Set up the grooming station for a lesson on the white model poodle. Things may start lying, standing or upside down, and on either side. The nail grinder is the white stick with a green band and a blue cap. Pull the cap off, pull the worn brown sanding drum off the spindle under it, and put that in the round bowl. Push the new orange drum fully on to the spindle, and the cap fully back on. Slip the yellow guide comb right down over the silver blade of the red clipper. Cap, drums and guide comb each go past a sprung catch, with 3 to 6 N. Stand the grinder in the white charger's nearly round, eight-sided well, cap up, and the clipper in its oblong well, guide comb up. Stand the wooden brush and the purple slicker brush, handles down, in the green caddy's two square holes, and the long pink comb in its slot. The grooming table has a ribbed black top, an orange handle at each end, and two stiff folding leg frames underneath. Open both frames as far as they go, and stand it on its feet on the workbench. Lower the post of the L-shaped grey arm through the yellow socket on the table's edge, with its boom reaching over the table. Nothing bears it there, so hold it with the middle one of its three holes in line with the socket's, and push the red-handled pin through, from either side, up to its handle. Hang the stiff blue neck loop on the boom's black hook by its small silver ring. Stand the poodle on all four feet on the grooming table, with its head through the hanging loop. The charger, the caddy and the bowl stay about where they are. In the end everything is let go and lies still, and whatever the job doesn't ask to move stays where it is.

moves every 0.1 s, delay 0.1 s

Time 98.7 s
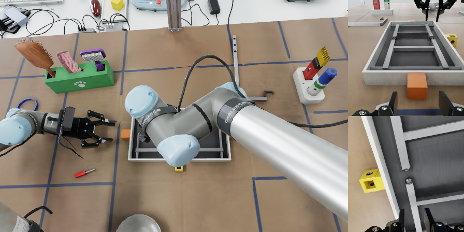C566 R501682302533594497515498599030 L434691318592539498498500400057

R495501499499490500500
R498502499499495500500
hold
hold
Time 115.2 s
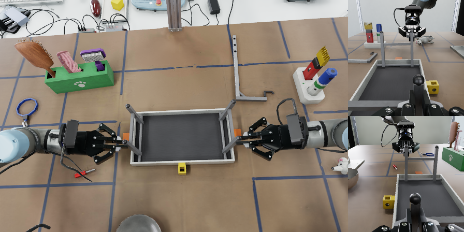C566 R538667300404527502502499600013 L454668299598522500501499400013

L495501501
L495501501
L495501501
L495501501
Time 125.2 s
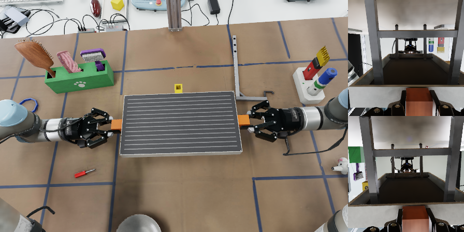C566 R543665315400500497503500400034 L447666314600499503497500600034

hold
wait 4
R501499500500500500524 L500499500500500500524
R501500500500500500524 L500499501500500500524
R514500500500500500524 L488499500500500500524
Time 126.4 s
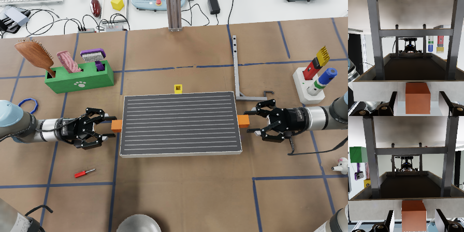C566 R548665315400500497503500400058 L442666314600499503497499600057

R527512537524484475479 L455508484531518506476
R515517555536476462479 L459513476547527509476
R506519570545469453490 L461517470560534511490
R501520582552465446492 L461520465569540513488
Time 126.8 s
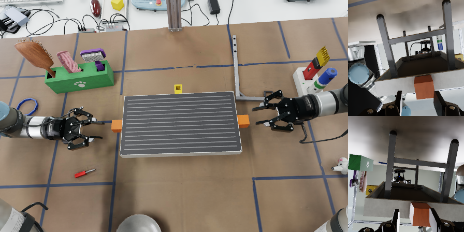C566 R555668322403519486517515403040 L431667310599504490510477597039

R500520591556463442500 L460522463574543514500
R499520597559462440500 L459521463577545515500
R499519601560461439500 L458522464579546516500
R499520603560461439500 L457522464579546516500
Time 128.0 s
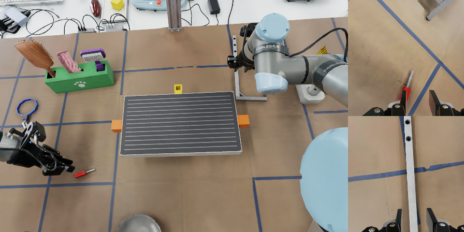C566 R555685379499595530599504491036 L403683284554584493553460426033

R499502506503498497500 L480509484540523510500
R499502503 L487506490526515507500
R500501501 L492503494516509504500
L496501497509505502500
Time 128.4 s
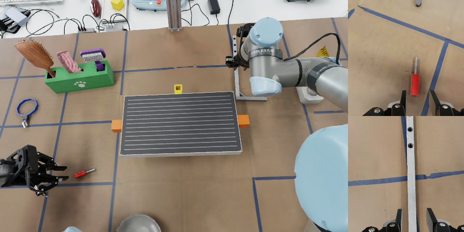C566 R554685381502594533600500493036 L398686280548587514538494408033

L498500499504502501500
hold
hold
hold
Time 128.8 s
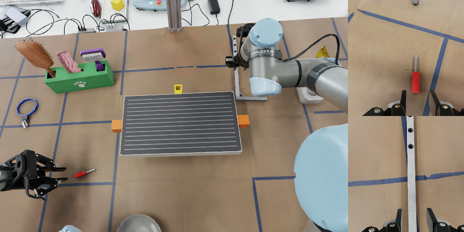C566 R554685382502594534600500494036 L397686279547586517535499406033

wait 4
R500510505 L505512501500502500500
R500521510501501500500 L510523502500504500500
R500529513 L515532503500505500500
R501534516 L519538504500505500500
R501533515 L519537504500504500500
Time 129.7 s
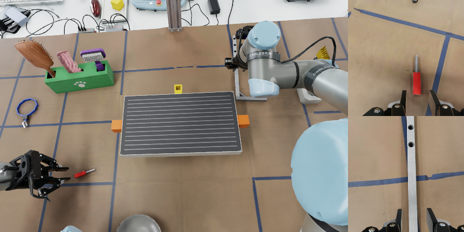C566 R554690383502594534600501493036 L399690280547587516533500406033

R501532514 L519534504
R501523511 L514525503
R501515508 L510517502
R500507505500500499464 L506509501500500500466
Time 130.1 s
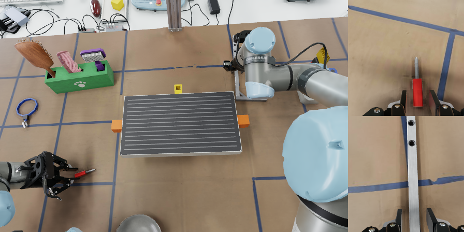C566 R555697386502594534600501493036 L403698281547587515530500405033

R500502503500500499464 L503503500500500500466
R500500502500500499464 L502501499500500500466
hold
R499500501500500500479 L501500499500500500480
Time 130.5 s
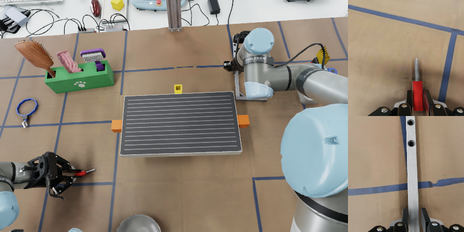C566 R555698386503594534600500493014 L404699281547587515530500405014

R499500501501500500486 L501500499500500500486
R500500501501500500486 L501500500500500500486
R499487501500500500486 L502488501499500500486
R499474500 L503475503
R493452495496503504490 L514466522496501499490
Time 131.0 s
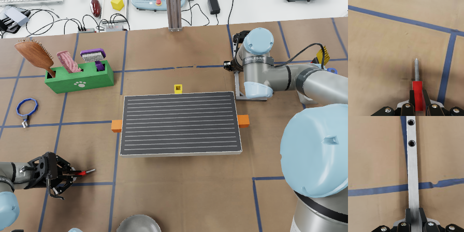C566 R555698387503594534600500493014 L404698281547587515531500405014

R487430491494507508490 L526460540493503499490
R478416484489511513490 L531456560489504498490
R471407479485515517490 L534452575486505498490
R465403474481519521490 L532450585483506497490
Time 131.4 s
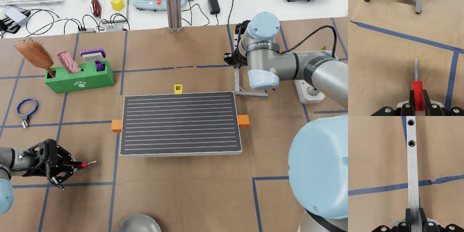C566 R552685385499596529599505488014 L408689289548587510529495404014

R461401471479521523490 L529448590480507497490
R457401468476524526490 L527448592478508497490
R455402466475526527490 L525447593477509497490
R451403464473527529490 L527448593476509497490
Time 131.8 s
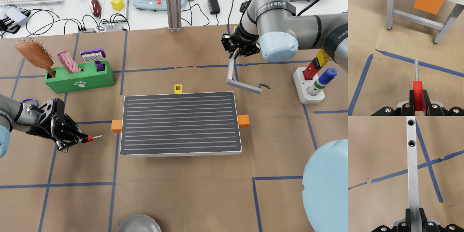C566 R543662379484598514593519469014 L415677310551586494523480405014

R449405462471529531490 L529448593475510496490
R446407461470530533490 L539452589473510496490
R445408460468532534490 L548455586472510496490
R442410458467533536490 L565466572472510496490
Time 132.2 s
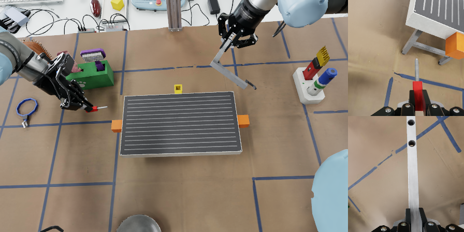C566 R530641370461592497577530443014 L421664333552581473515460410014

R440412458465534537490 L580475560473510496490
R436417456463536540490 L593490539476509497490
R433421455461538542490 L602502522479508497490
R435437456462537541490 L605513504483506498490
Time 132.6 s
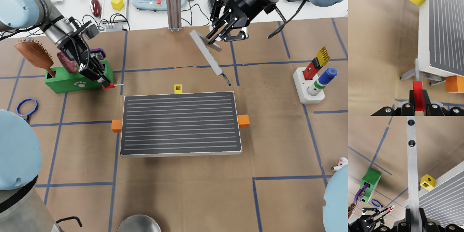C566 R516620359433574488547529417014 L439656348552571452506441420014

R438451458464535539490 L605521492487505498490
R449471465470529532490 L590523486490503499490
R459488470476523526490 L576523484493502499490
R473496478484515518490 L552518488496501500490
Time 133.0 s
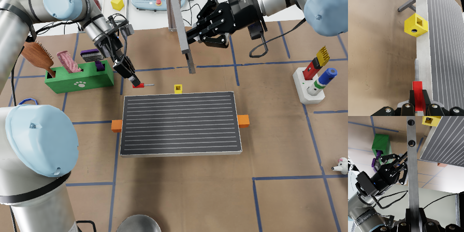C566 R501609350411546494513511401014 L463660348550564442502432427014

R483499485490509511490 L532513492
R491499491494505506490 L518509495
R496499495497502503490 L509506497
R498499497 L504504499
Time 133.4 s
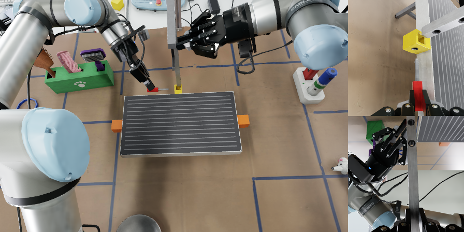C566 R495608346406535499502501400014 L473662346550562440501430428014

R499498498 L502504499
R500498499 L501503500
L500503500
hold
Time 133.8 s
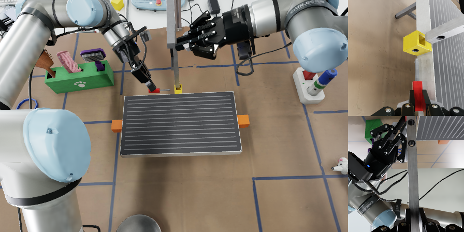C566 R495608345406534499501500400014 L473663346550562440501430429014

hold
hold
hold
hold
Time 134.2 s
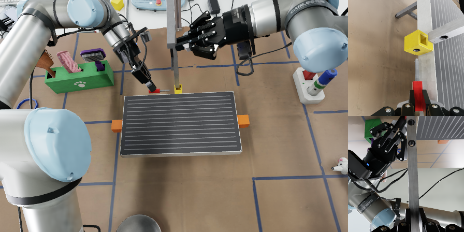C566 R495608345406534498502500400014 L474664346550562440501430429014

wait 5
R500505500499502500490
R501509501499503500490
R501513500499503500490
R501514500
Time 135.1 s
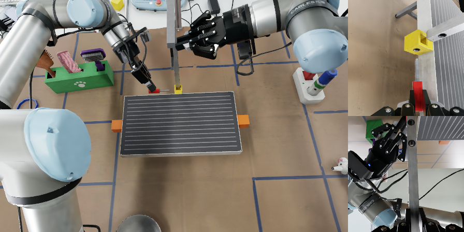C566 R495609346406534500500500400014 L473664346550562439501430429014

R500517499
R500520499
R500528499 L502499500
R500536499 L504499500
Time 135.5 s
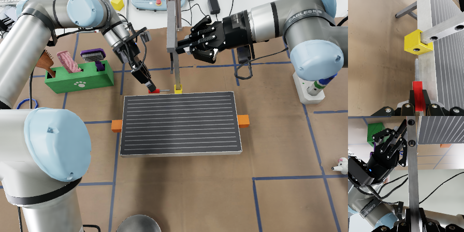C566 R495612346406534501499500400014 L473664346550562439501430429014

R500542499 L506499500499501500490
R499545499 L508499500
R499542499 L507500500
R499537499 L505502499
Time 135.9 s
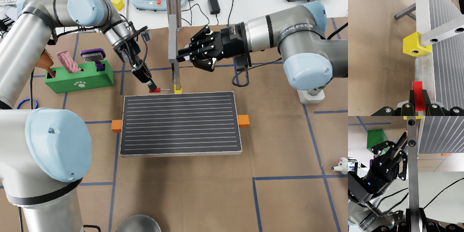C566 R495621346406534501499500400015 L474663346550562439501430429014

R499527499 L503503499
R499518499 L502503499
R499511499 L501503500
R499506499 L501503500
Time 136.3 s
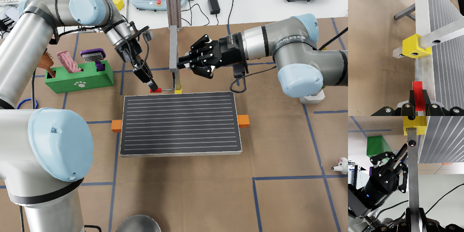C566 R495628346406534501499500400015 L475663346549562439501429429014

R499503499 L501502500
R499502499
hold
hold
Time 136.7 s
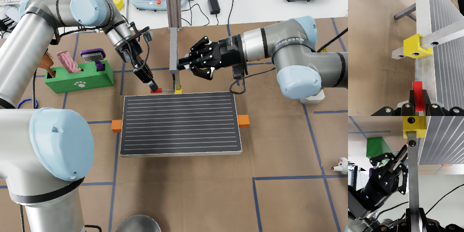C566 R495629346406534501499500400015 L475663346549562439501429429014

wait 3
L502500500
R501499501 L504500500
L506500500
R501499501500500501490 L508500500
R501498501501500502490 L509500500
R501498501 L510500500
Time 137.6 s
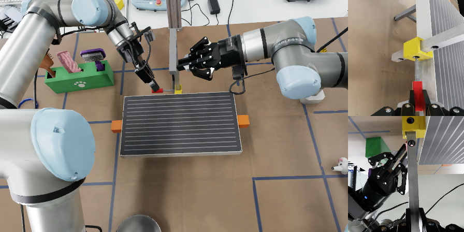C566 R495629345406534501499499400014 L476663346549562438501429430014

L510500500
R500500500499500502490 L511501500
R500501500496500502490 L511500500
R499501499495499501490 L511500500501500501490
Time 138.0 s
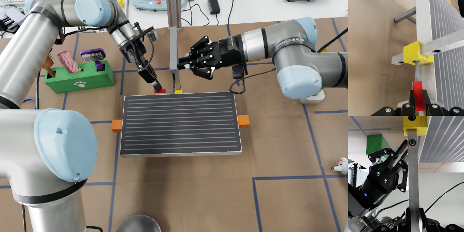C566 R495629346405532501499500400015 L479663346549562438501429430014

R499501499494499501490 L511500501
R499500500497500501490 L511500501
R499500500500500501490 L509500501
R499500500504500501490 L508500501
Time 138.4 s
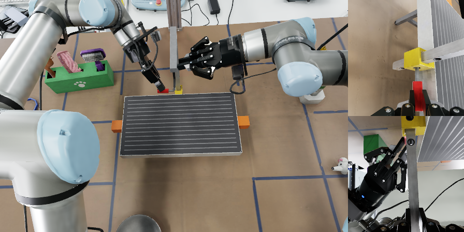C566 R495629346405531499499496400015 L481663345549562439501429429014

R500500500506500500490 L508501500500501501490
R500501499505500500490 L507501500
R500501499503500500490 L507501500
R500500499499500500490 L507501500
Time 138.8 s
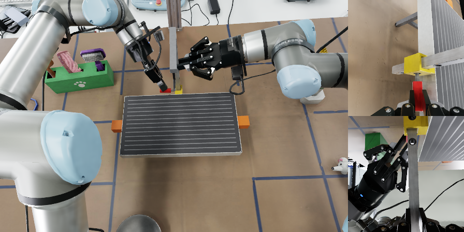C566 R495629346405530501499500400015 L484664346548563439501429429014

R500499499496500501490 L506500500
R500499499493500502490 L506500500
R499499499493500502490 L505500500
R499499500495500502490 L505500500
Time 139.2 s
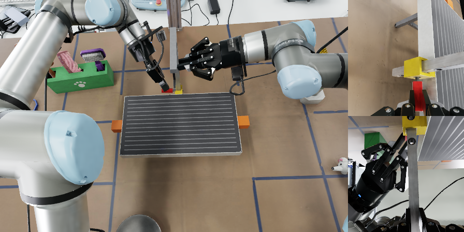C566 R495629346404529500499497400015 L485664346548563438501429429014

R499500500500500502490 L505500500500501500490
R499500500505500501490 L505500500
R499500500509501500490 L505500500
R499500500508501500490 L504501500500502500490
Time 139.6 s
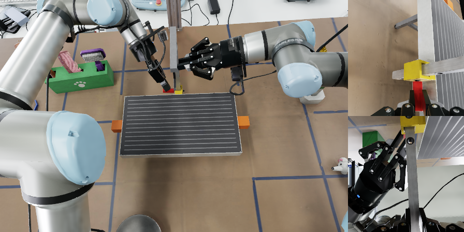C566 R495629346404527500499496400015 L486663346547563438501429429014

R500500499505501500490 L503501500
R500499499501500501490 L503500500
R500499499496500501490 L504500500
R500499499492500501490 L505500499
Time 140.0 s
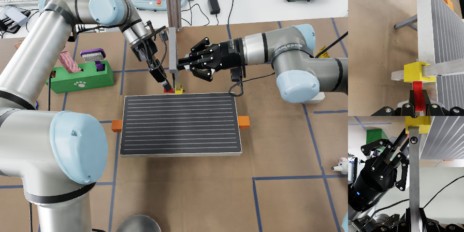C566 R495629346404527502498501400015 L487664346547563438500429429014

R499499499490500501490 L505500500500500499490
R499499499492500500490 L504500500
R499500499494500500490 L503500500
R499500499496500500490 L502500500
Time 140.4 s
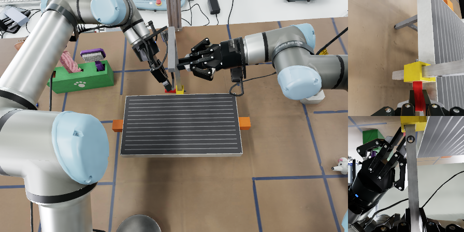C566 R495629346403526500498495400015 L488664346546563437500429429014

L502501500
hold
hold
R500500500 L500500500
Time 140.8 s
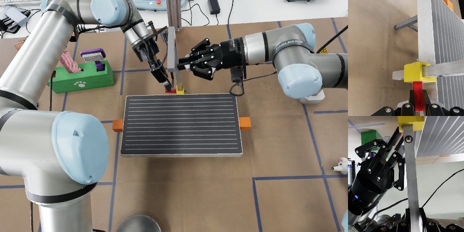C566 R495629346403525500498492400015 L488664345547562437500429429014

hold
hold
hold
hold
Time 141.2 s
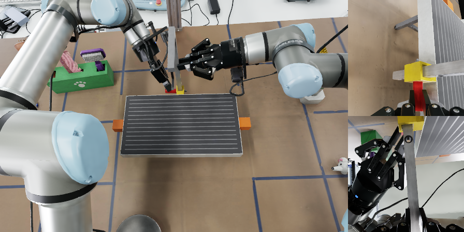C566 R495629346403525500498492400015 L488664345547562437500429429014

hold
R500500500500500500523
R500500500501500500523
R512497500501500500523 L500499500500500500514
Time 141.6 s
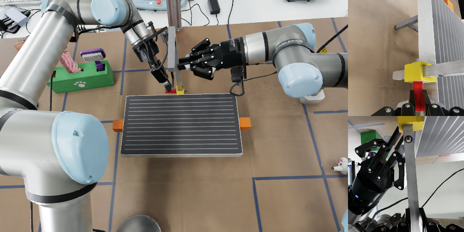C566 R496629346403525500498492400015 L488664345547562437500429430014

R524494500501500500523 L500499501500500500509
R542494496500499498528 L500499500500500500509
R557494493499498496514 L500499500500500500509
R571505483496496492513 L493492508500500500505
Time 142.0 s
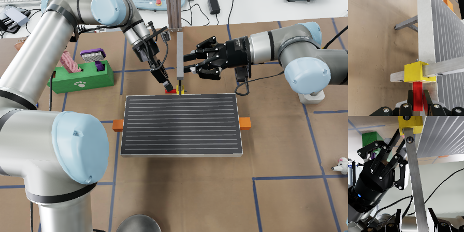C566 R502628346404526499499492400038 L488664345547562437500429429024

R582515474493493487512 L487484517
R588524467491491484500 L471479521503504501519
R592529462490490482500 L456477523506507502519
R594532459490489481500 L434486515512515503519
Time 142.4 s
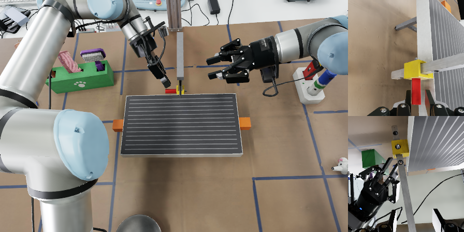C566 R519632341406535493502487401051 L485660348546563437499430429022

R596533458490489480500 L416495508518522504519
R596534458489489480500 L402505501522528505506
R597535458489489480500 L394508497526532505500
R597536458489489479500 L390513491527533506500
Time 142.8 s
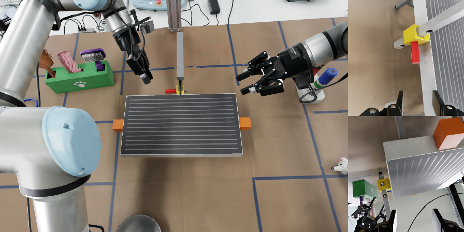C566 R541640331415549482508477403051 L467659351535572440489439421041

R597537459489489479500 L388516487528534506500
R597537459489489479500 L388518482528534506500
R597537459489489479500 L388519479528534506500
R598537459489489480500 L388521478527534506500
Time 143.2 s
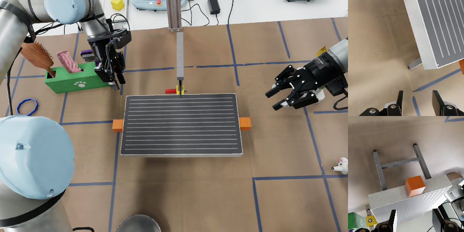C566 R564649322426560469512467406051 L441663349516586451468457415041

R598537459489489480500 L388522478527534507500
R598537459489489480500 L388523479527534507500
R598537460489489479500 L389523481527534507500
R597537460489489479500 L390523482527533507500
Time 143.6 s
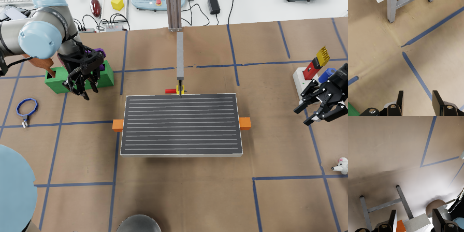C566 R591659311443569456514455412051 L411669343498596472443476421041

R597537459489489479500 L390523482527533507500
R597538459489489479500 L390523482527533507500
R597537459489489479500 L390523482528533507500
R597537459488489479500 L391523483528534507500
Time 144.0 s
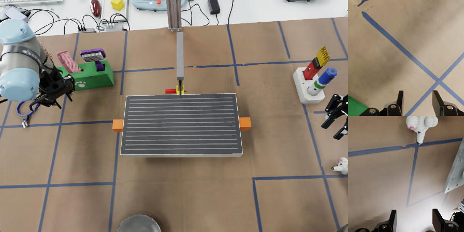C566 R611666303458573446513446417051 L388675340490599494426488433041

R597537459488489479500 L392523483528534507500
R596537459488489480500 L393521483527534507500
R594536459489489480500 L394520483527533507500
R581531465490491483500 L408516485524529506500
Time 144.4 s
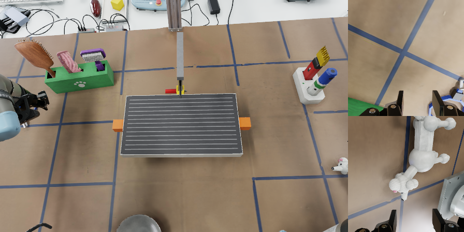C566 R634675293477573436511437423051 L362681337488597520411498455041

R569526470492492485500 L422514487520524506500
R547518479494495490500 L446511490514517504500
R529512486496497494500 L467507493509511503500
R516507492498498497500 L482504495505506502500
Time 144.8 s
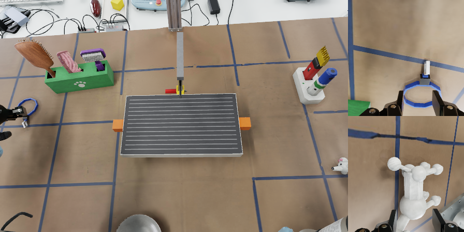C566 R651681286491571430507430429051 L342684334490592539403500474041

R507504496 L492503497502503501500
R503502497 L496502498
R501501498 L498502498
hold
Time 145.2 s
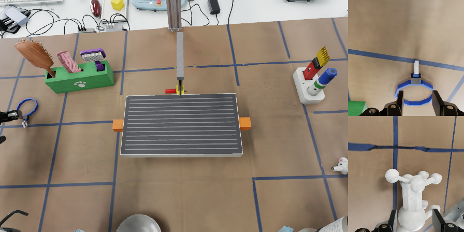C566 R655683285493570429506429430051 L339685333490590542402499478041

hold
hold
hold
hold
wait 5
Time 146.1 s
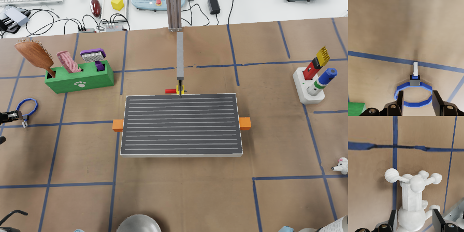C566 R654683285493570429507429430051 L339685333490590542402500478041

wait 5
R500510491 L499511505
R499520482 L498523509
R498528474499500501500 L498533513501500500500
R497532469 L497538515
R497531469 L497538515
R497529470 L497535514
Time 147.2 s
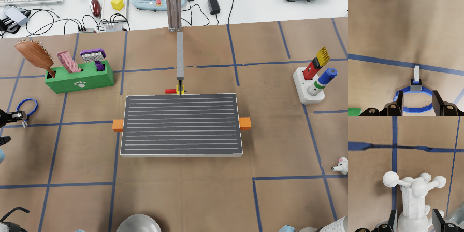C566 R654688280493570429507429430051 L338691335490590542402499478041

R497521478 L498526510
R498514485 L499518507
R498508491499500500460 L500509504500500500460
R499503495499500500460 L500504502500500500460
